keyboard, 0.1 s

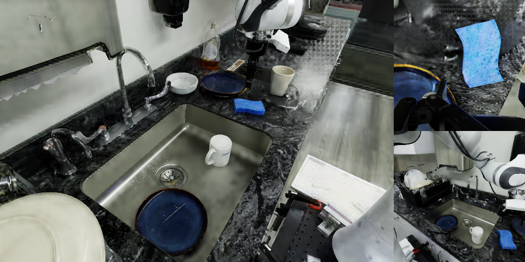R 217 416 784, 0 100 0, -27 0 -96, 87. Camera 673, 3 65 76, 100 -5 0

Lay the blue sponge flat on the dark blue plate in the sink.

> d3 f10 s2 q1
